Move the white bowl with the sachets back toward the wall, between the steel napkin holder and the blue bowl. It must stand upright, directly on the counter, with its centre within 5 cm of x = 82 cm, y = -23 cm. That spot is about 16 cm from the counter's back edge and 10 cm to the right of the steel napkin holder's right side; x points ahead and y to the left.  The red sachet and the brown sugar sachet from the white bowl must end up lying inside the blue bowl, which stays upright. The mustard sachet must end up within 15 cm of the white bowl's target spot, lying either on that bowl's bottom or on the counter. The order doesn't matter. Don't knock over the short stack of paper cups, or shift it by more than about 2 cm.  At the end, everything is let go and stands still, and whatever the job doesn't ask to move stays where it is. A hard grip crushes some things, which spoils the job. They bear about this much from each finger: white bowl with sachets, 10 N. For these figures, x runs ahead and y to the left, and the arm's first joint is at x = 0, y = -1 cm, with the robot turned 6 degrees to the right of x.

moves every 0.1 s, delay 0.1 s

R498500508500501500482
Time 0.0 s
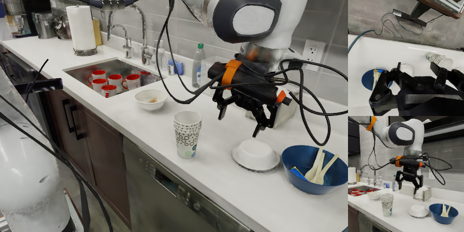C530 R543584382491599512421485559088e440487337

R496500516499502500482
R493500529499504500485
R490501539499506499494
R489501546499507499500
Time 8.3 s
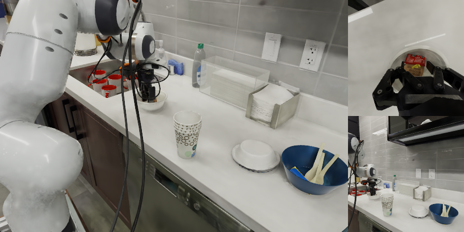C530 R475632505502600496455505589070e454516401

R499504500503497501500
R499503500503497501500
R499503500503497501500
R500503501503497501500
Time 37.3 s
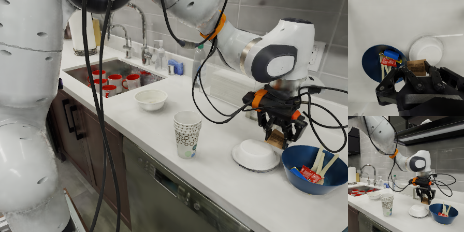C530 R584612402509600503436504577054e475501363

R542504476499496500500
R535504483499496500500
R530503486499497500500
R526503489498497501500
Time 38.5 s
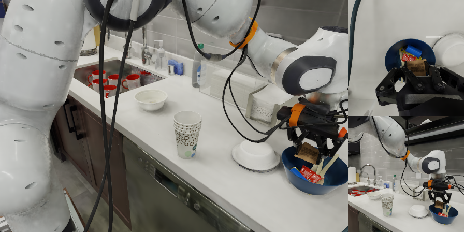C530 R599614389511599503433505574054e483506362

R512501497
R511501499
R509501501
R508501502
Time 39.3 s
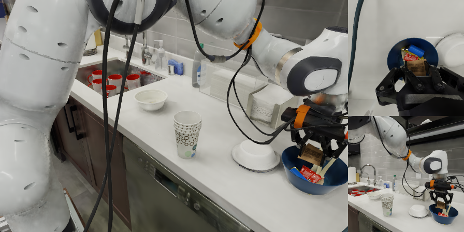C530 R602614389510599503432505573053e485508362

R504500500
hold
hold
hold
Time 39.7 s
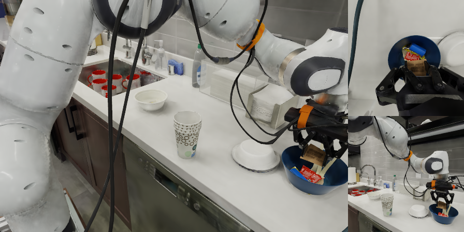C530 R603614389510599502432505573053e486509363

R498499499
R498500499
R498500499
R498500500
R498500500
R498500500
R498500500
R498507500
R498513500
R499514500
R501516500
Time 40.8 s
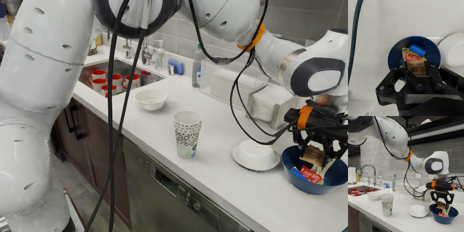C530 R602616389509600502432505573053e487510363

R503516501
R504516501
R505513501
R505513502
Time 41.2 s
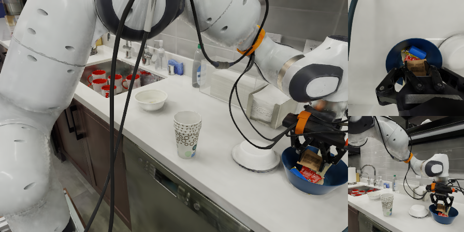C530 R601619388508600502432504573053e488511363

R505512502
R505511502
R505511502
R505510502
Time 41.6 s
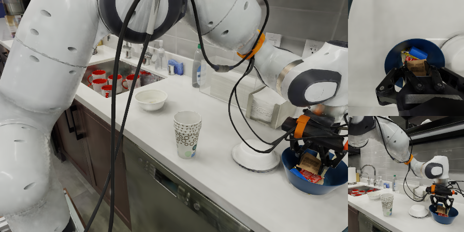C530 R601622388508600502432504573053e488511364

R505508502
R505506502
R504505502
R504504503
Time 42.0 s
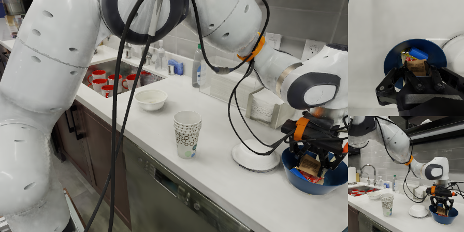C530 R602623388508600502432505573053e489512364

R503503502
R502502502
hold
hold
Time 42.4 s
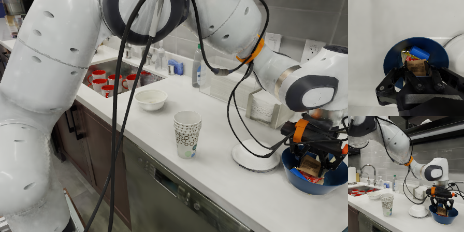C530 R603624389510599502432505573053e489512364

hold
hold
R500500500500500500511
R500499500500500500511
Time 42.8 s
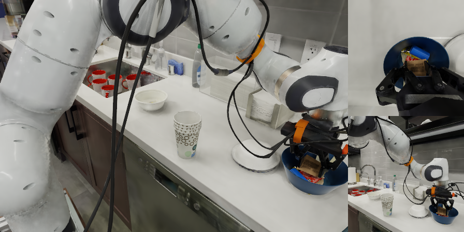C530 R603624389510599502432505573055e489512364

R500499500500500500509
hold
R498490500
R497481500
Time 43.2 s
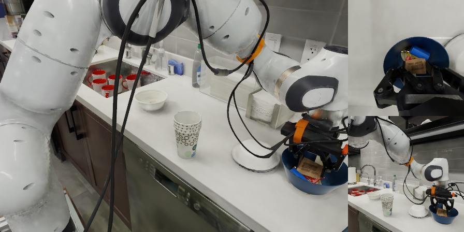C530 R603624389510599502432505573064e489512364

R492469505501500501500
R486459510
R476460520502500504500
R468466528502500506500
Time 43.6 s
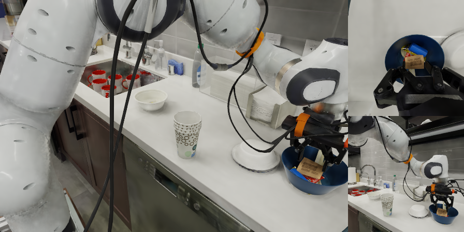C530 R602617391511599504431505572064e486510363

R462477534502501507500
R460487536503502507500
R459493536503503507500
R458495535503503507500
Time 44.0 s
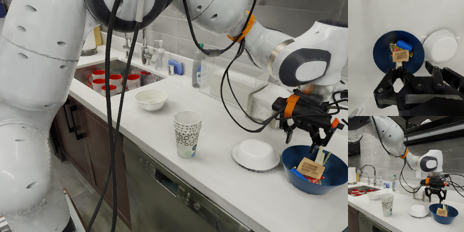C530 R594612403507599508430499571064e482506364

R458494534502503508500
R458492533502502508500
R459491533503502507500
R459490533503502507500
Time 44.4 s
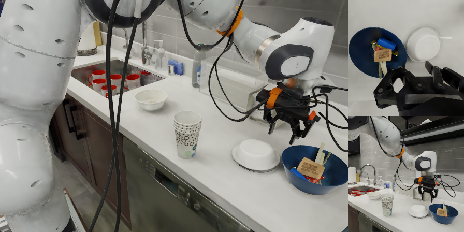C530 R585611415501599512430492571064e480505365

R459491533503503507500
R459491533502503507500
R459491533502502507500
R459492533502502508500
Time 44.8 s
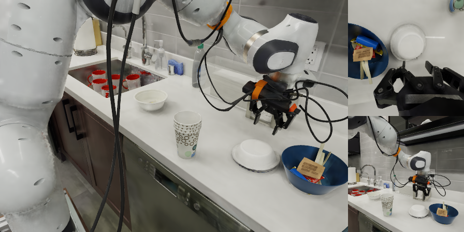C530 R576610426497599517430486570064e477504367

R459492532502502508500
R460492531502502508500
R460492531502502507500
R459492530502503507500
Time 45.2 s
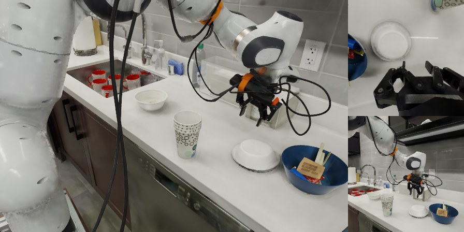C530 R567610438491597521431479569064e475503369

R458492530502503508500
R457492529502502508500
R457492528503502508500
R457492528503502508500
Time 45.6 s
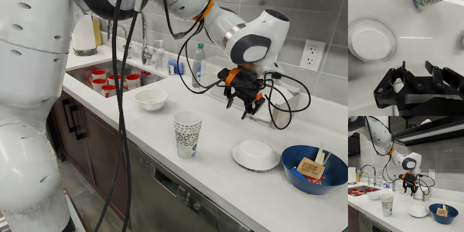C530 R557609449486596525432472568064e474503370

R456493527503502508500
R456493526502502508500
R455493525502502508500
R454493525502502509500
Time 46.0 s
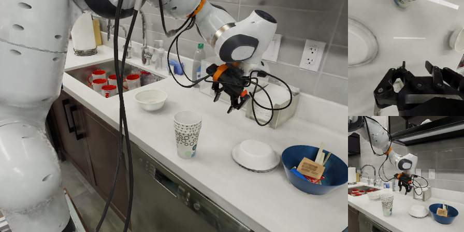C530 R546608459480593530434464566064e472502371

R453494523503502509500
R453494522503501509500
R452495520503501509500
R452495519503501508500
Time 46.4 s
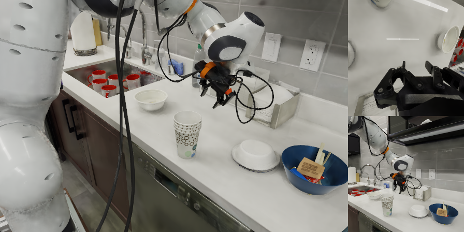C530 R534608469473590535437456563064e470502372

R452495519504501508500
R452495518504501508500
R453497518504501508500
R454498518504501507500
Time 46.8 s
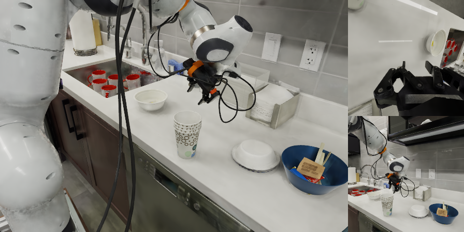C530 R521608476465585540441447561064e468501373

R455502518504501506500
R455505518504500505500
R457509518504500505500
R461511516504500504500
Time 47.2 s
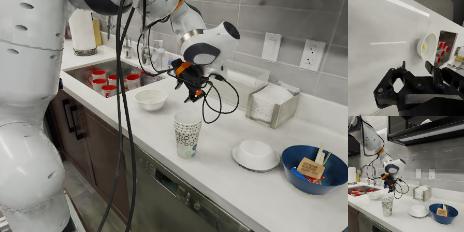C530 R508609483459580544445440558064e466501374

R470510511502500503500
R476511509502500502500
R481511508
R484511509
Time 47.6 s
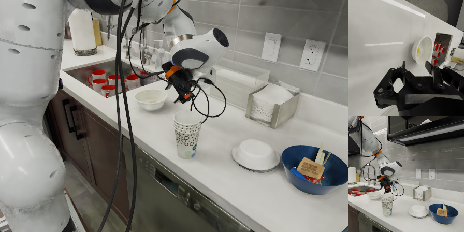C530 R500612487457577547447437556064e465501376

R486511508500500501500
R487510507
R489509506500500501500
R490508506
